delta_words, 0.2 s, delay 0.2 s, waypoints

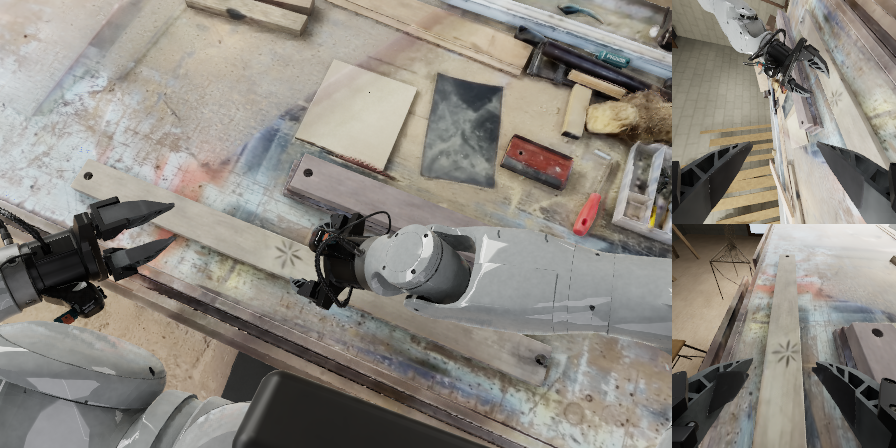R -44 759 201, -64 73 26, 38 0 92, 78. L -228 612 208, 82 33 47, -26 94 -22, 78. Camera 835, 0 95 32, 100 0 0

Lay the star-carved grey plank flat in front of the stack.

R right 2 up 5 away 1 tipnear 1 open 1 L tipaway 1 open 1
